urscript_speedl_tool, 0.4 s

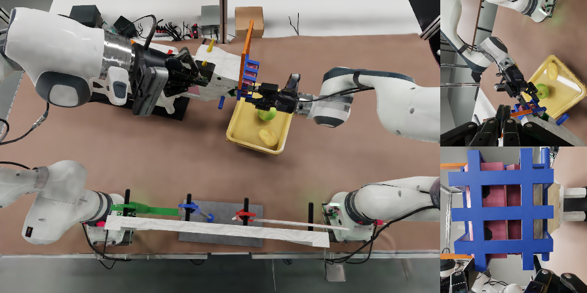R 89 699 468, -97 -1 24, -1 100 0, 64. L -54 455 345, 77 61 19, -54 78 -31, 0. Camera 1040, -2 94 35, 100 2 0

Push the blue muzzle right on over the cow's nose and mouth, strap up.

speedl(in_tool([0.000, 0.000, 0.022, 0.00, 0.00, 0.00]), a=5) # right
rq_move(183) # right
speedl(in_tool([0.000, 0.000, 0.000, 0.00, 0.00, 0.00]), a=5) # left
rq_move(255) # left
